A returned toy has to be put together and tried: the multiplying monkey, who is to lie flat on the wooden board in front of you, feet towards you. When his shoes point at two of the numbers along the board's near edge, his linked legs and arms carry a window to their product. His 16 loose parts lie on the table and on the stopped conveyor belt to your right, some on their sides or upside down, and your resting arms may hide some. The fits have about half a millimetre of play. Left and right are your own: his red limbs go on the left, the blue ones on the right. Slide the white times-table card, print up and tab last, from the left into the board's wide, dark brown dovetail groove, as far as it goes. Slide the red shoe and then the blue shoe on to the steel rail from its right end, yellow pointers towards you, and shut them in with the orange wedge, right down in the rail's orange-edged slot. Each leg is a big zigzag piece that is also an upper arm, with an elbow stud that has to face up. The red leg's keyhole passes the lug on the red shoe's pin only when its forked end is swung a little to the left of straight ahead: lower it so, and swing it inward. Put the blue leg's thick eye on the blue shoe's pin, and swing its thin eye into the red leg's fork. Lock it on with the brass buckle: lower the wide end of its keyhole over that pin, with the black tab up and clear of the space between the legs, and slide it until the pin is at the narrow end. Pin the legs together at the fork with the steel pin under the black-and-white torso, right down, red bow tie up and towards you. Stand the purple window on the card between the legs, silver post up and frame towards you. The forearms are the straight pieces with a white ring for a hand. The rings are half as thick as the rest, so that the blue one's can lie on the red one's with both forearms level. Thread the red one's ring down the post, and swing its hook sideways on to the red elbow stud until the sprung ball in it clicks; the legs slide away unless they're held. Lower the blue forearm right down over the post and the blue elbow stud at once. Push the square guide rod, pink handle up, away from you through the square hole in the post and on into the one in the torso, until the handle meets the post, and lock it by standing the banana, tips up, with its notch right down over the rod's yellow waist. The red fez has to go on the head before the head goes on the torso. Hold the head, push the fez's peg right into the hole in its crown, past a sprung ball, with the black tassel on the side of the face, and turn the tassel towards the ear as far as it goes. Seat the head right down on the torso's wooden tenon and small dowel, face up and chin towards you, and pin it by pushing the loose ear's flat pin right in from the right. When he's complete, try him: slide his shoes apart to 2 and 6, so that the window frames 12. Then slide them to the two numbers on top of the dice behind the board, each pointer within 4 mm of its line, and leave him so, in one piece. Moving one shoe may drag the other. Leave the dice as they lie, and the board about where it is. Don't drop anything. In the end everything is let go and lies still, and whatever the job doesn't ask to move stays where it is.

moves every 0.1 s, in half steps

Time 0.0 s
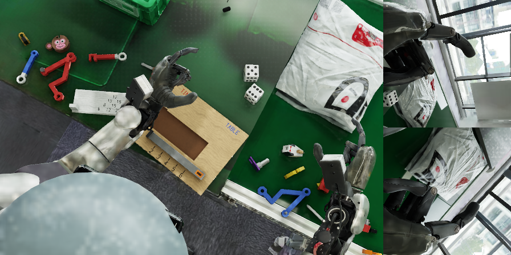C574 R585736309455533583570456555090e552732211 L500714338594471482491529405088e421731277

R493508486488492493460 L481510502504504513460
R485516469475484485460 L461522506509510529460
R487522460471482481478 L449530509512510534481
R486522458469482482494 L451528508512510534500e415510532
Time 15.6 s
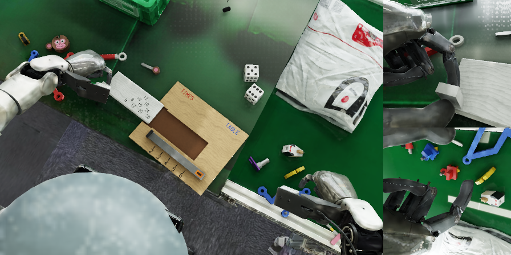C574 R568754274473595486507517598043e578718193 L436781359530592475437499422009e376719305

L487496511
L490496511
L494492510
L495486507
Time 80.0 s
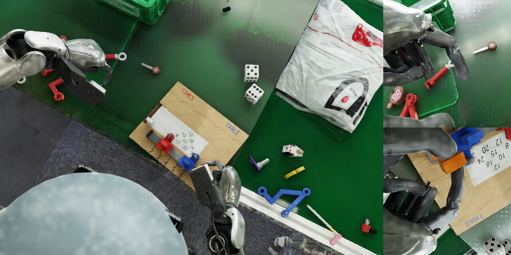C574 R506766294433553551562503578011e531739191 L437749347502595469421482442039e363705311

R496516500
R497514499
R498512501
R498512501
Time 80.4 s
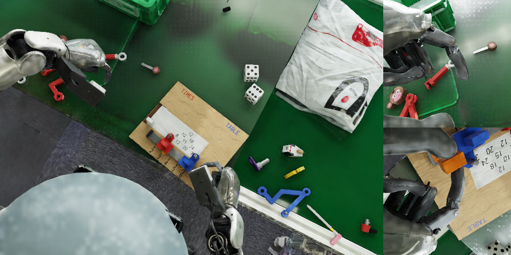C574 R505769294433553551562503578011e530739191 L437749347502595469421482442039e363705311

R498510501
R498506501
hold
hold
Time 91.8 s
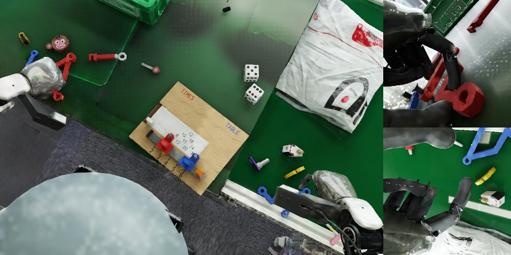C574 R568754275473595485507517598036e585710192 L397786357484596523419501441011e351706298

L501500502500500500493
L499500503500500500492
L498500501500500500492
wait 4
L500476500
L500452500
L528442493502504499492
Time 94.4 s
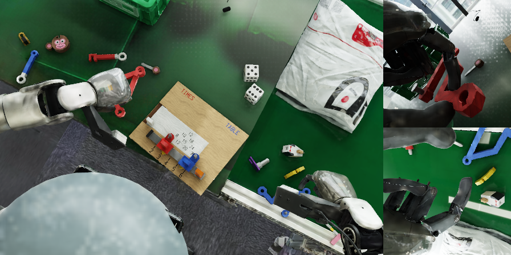C574 R568754275473595485507518598037e585710192 L451761337488597522410499456011e369715306

L574486478501506497492
L575492475501506497492
L573498476499506498492
L571506477499508498492
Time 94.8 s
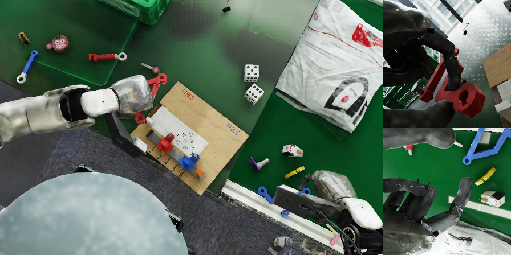C574 R568754275473595485507518598037e585710192 L465761332490597522408499460011e381719307

L567516479499506498492
L567520477499506498492
L542510486
L535512490
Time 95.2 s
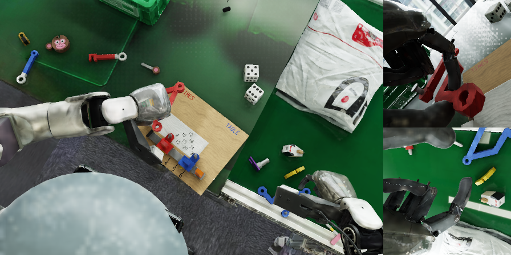C574 R568754275473595485507518598037e585710192 L475765328491597521407499463011e390722306

L536522492502502499492
L538522486
L529516491500504500492
L523510493
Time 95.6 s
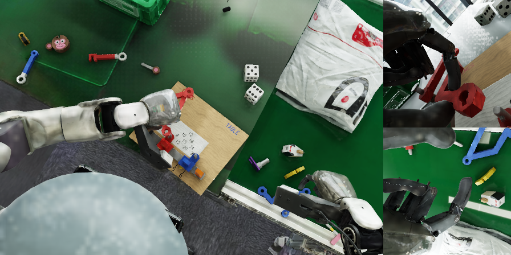C574 R568754275473595485507518598037e585710192 L481769326491597521406499465011e396723305

L514510498
L506512499
L502512499
L502512499
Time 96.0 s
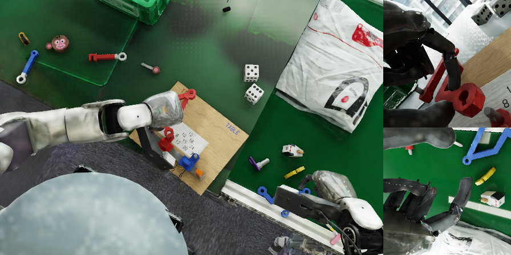C574 R568754275473595485507518598037e585710192 L482772326491597521406499465011e397723305

L502510499
L502510499
L504510498
L504508498
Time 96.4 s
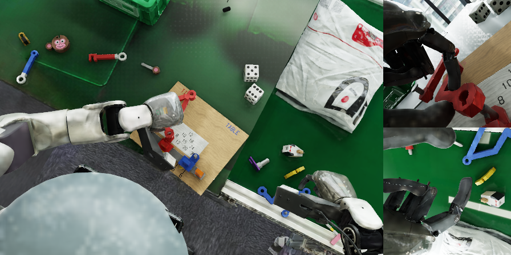C574 R568754275473595485507518598037e585710192 L483774326491597521406499465011e398724304

L501502497
hold
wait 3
L501502502
L501506502
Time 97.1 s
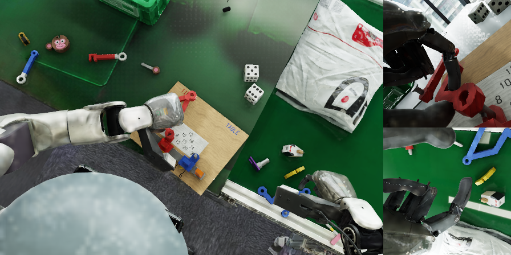C574 R568754275473595485507518598037e585710192 L483775326491597522406499465011e398724304

L500508500
L501506497
L501506497
L502506499
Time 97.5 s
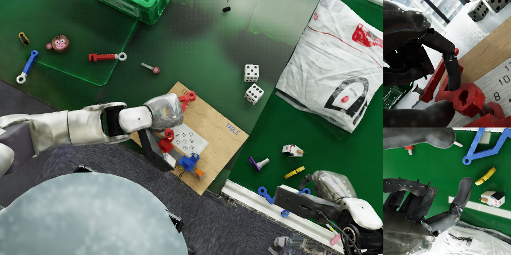C574 R568754275473595485507518598037e585710192 L482776326491597522406499465011e398724304

L502506499
L502506499
L503506496
L501506497
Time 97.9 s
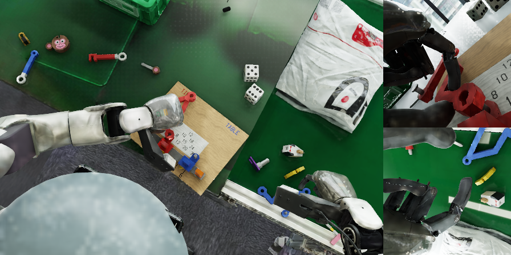C574 R568754275473595485507518598037e585710192 L482777326491597522406499465011e398724303

L502506499
L502506499
hold
hold
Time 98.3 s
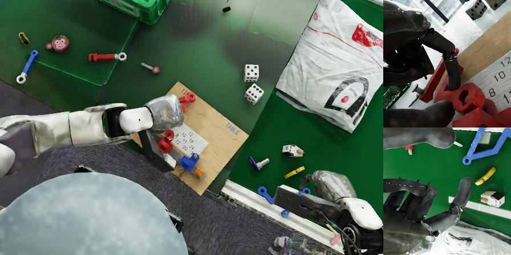C574 R568754275473595485507518598037e585710192 L483778326491597522406499465011e399724303

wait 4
L500506500
L500510500
L500508500
L500508500
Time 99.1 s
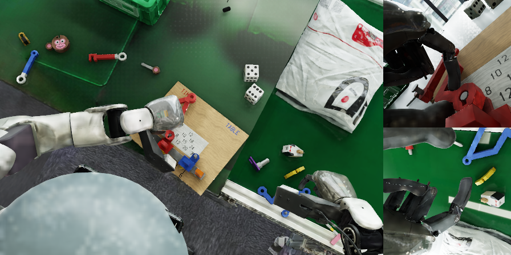C574 R568754275473595485507518598037e585710192 L483779326492597522406499465011e399725303

L500510500
L500508500
L500504500
L500504500
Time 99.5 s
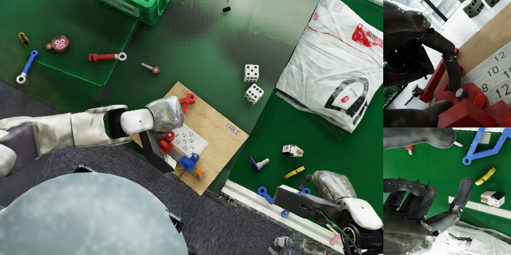C574 R568754275473595485507518598037e585710192 L483781326492597522406500465011e399725302

L500504500
L500504500
hold
hold
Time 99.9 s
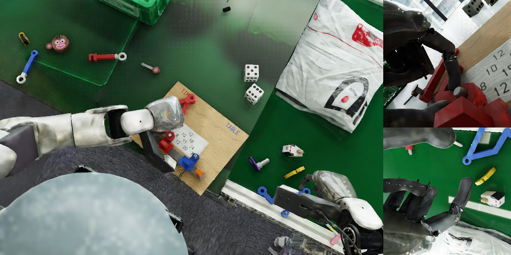C574 R568754275473595485507518598037e585710192 L483781326491597522406499465011e400725303

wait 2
L502500499500514500492
L503500501500526500492
L501500506500530500492
L501500506500530500492
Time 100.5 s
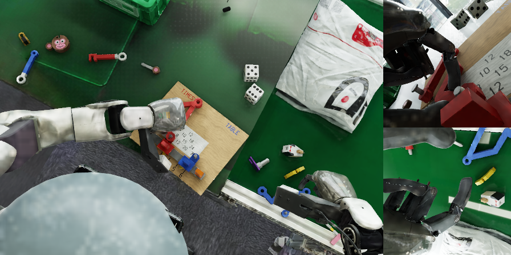C574 R568754275473595485507518598037e585710192 L484781325496597522402500480011e400723306

L501500506501528502492
L503500505501528502492
L502500504501530502492
L502500504503530501492
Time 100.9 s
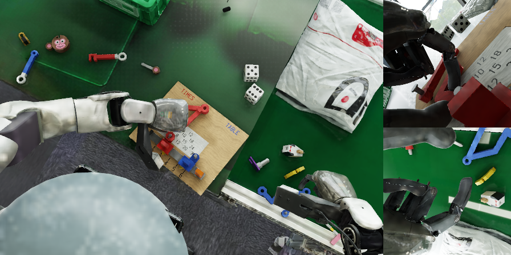C574 R568754275473595485507518598037e585710192 L485781325502597523400500505011e403719310

L504500503500530500492
L505502502500530500492
L503500501501516502492
L501500502
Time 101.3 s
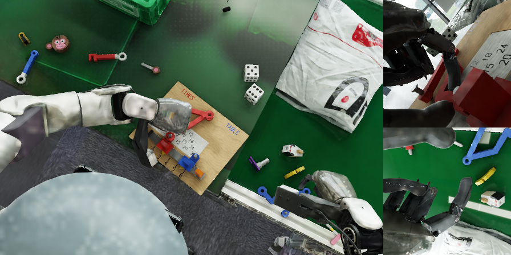C574 R568754275473595485507518598037e585710192 L485782325505597522402500521011e405717312

hold
hold
L499500503500500500520
L499500503500500500520
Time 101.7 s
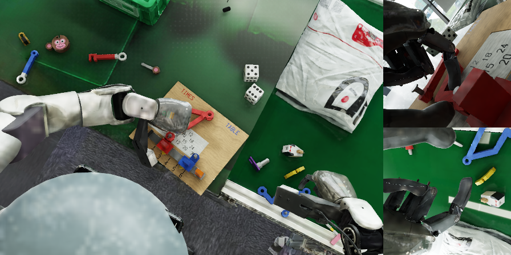C574 R568754275473595485507518598037e585710192 L485782325505597522402500521012e406717312

L498500501500500500513
hold
hold
hold
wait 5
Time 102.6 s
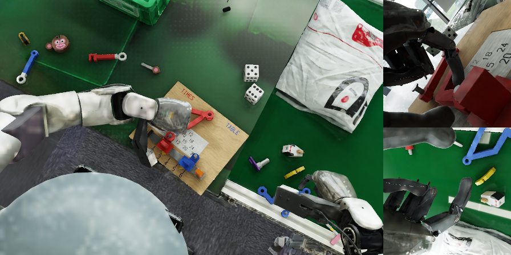C574 R568754275473595485507518598037e585710192 L485782326505597522402500521023e405717312

R501518497504514500490 L501482497
R501538493506530499490 L500462496
R495552485504534500500 L486446507496492500517
R490550485504532500500 L471440514492484502517
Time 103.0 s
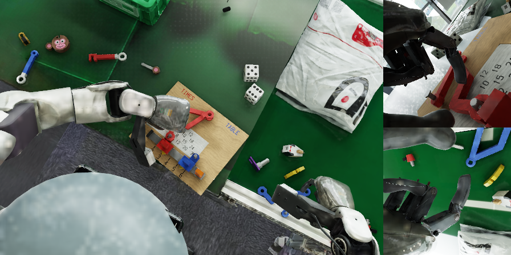C574 R570761274473596495528512595032e581714186 L483773325504598519402500518033e401715314

R490532489503518501500 L476462514496488500509
R491530491503518501500 L471468518493486499500
R497532495506526499500 L455462522487478502500
R491532491504520500500 L459468522490480503500
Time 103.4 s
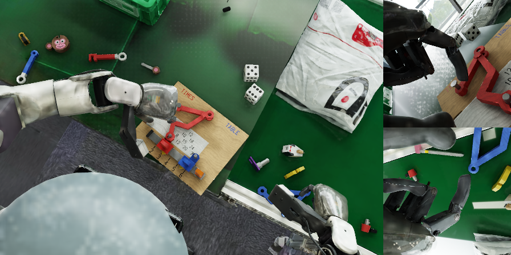C574 R569767272474596503543509590032e576718182 L477765329501599513400501506037e392713316

R491536491504524500500 L457474521488478503500
R497540493506532499500 L448472525484472503500
R491532491503520501500e455534486 L459482522489482501500e462484505
R491534491503520501500e447536486 L459486520489482501500e464484504
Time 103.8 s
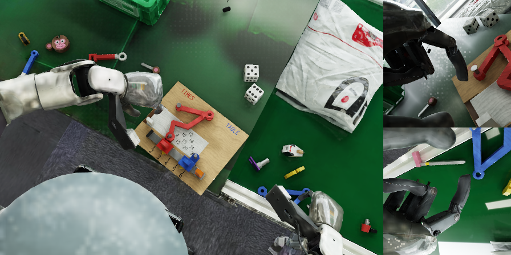C574 R570773271477597511558505581032e569724179 L468760332499600503400499491037e384710316

R492542493507530501500 L448478525486474502500
R489534492504520503500 L462486523490480503500
R491532491503522501500 L460488519490482503500
R499538494507532497500e429536495 L449482523484474503500
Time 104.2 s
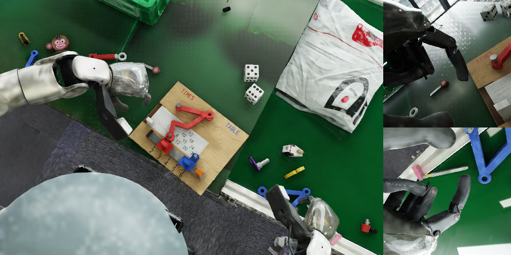C574 R570780270482596519572500569032e560729177 L460756337498600493403496475037e377708316

R490550489507534501500e408542498 L436480533482468504500
R484552490506536504500 L437482530482468504500
R486532494504522503500 L460492519490482503500
R491526495504518503500 L465494515492484502500
